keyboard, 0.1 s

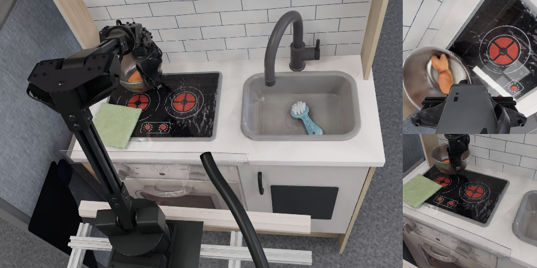R -232 618 570, -12 97 19, 54 23 -81, 5. Camera 764, -15 82 55, 98 18 0

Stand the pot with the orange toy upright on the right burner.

> d2 s6 e4 x5
